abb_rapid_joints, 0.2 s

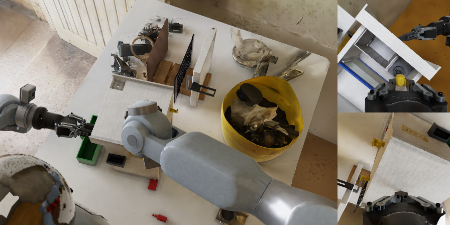R joints -113 -55 104 126 -25 27 -50, 410 52 273, 46 38 -80, -64 77 0, 0. L joints -89 24 141 -111 -80 19 59, 321 148 198, 23 -97 0, -76 -19 62, 23. Camera 43 -229 1156, 40 22 -89, 47 -88 0
T_ROB_R: MoveAbsJ [-113.2,-54.7,104.0,125.5,-25.5,26.9,-50.2], vmax, fine, tool0;
T_ROB_R: g_MoveTo 0.0;
T_ROB_L: MoveAbsJ [-89.3,24.3,140.6,-111.0,-79.5,19.2,59.5], vmax, fine, tool0;
T_ROB_L: g_MoveTo 23.2;

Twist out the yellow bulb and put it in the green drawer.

T_ROB_R: MoveAbsJ [-113.6,-55.0,103.3,125.6,-25.0,27.3,-50.5], vmax, fine, tool0;
T_ROB_L: MoveAbsJ [-87.1,24.1,138.1,-110.1,-79.3,19.1,61.2], vmax, fine, tool0;
T_ROB_L: g_MoveTo 0.0;
